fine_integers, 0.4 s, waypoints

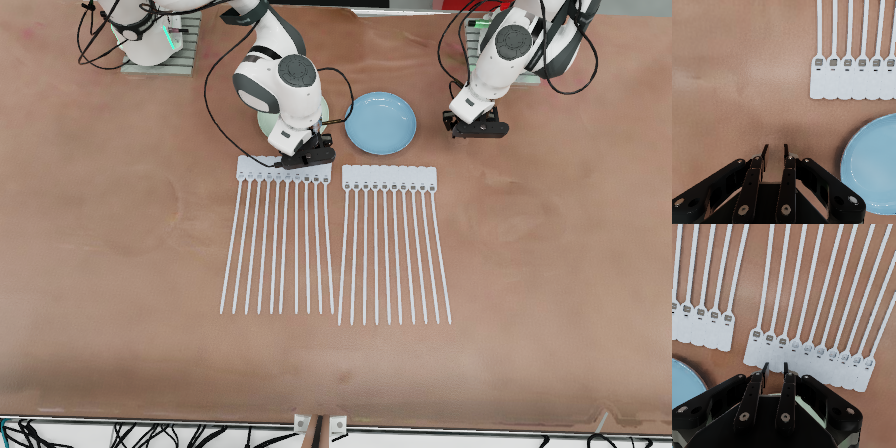R 355 -53 40, 0 0 -100, 21 -98 0, 27. L 269 359 41, -1 0 -100, -1 -100 0, 27. Camera 860 20 1022, -31 1 -95, -2 100 1
35493,-5319,4046,31242,3288,4,2740,26928,35868,4103,-31381,149,129,2746

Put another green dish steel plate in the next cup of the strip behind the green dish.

26053,-8977,4046,29586,10307,447,2743,26927,35926,4021,-31375,137,140,2736
